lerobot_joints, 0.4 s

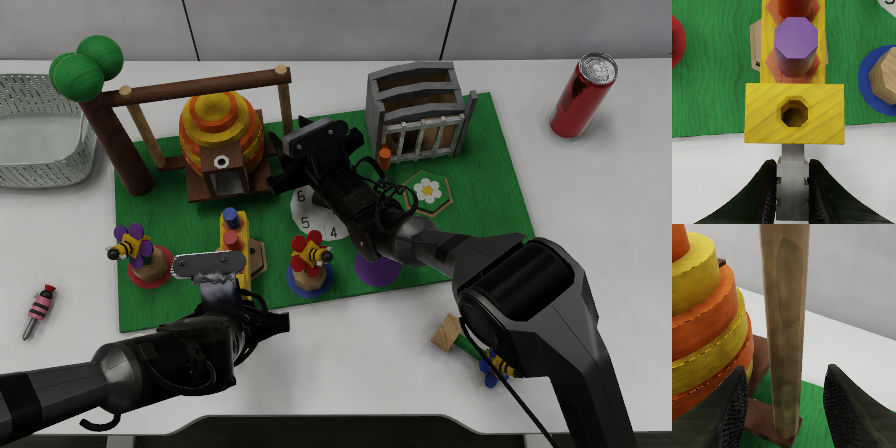R joints 38 137 -81 5 -35 -5, 496 66 96, 79 56 -27, 58 -82 0, 40. L joints -55 88 -40 39 37 -90, 227 122 95, 41 2 -91, 10 -99 3, 14. Camera -1 -8 889, 41 1 -91, 2 -100 0
{"right_j1.pos": 37.7, "right_j2.pos": 137.0, "right_j3.pos": -81.4, "right_j4.pos": 5.1, "right_j5.pos": -34.6, "right_j6.pos": -4.8, "right_grip.pos": 40, "left_j1.pos": -54.8, "left_j2.pos": 88.5, "left_j3.pos": -40.1, "left_j4.pos": 38.7, "left_j5.pos": 37.5, "left_j6.pos": -90.1, "left_grip.pos": 14}

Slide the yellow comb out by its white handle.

{"right_j1.pos": 37.8, "right_j2.pos": 133.6, "right_j3.pos": -74.9, "right_j4.pos": 4.8, "right_j5.pos": -37.6, "right_j6.pos": -4.5, "right_grip.pos": 40, "left_j1.pos": -52.4, "left_j2.pos": 72.4, "left_j3.pos": -26.8, "left_j4.pos": 19.9, "left_j5.pos": 29.9, "left_j6.pos": -37.8, "left_grip.pos": 0}
